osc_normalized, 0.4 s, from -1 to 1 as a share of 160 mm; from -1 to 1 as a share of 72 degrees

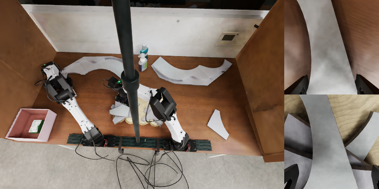R 236 93 84, -1 -2 -100, -41 -91 2, 81. L 367 559 21, -1 -1 -100, 37 -93 1, 54. Camera -147 -30 916, 48 3 -87, 5 -100 -1

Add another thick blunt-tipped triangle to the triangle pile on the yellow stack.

[0.047, -0.476, 0.137, -0.012, 0.001, 0.013, -0.74, -0.093, -0.467, 0.436, -0.013, 0.011, -0.087, 0.71]
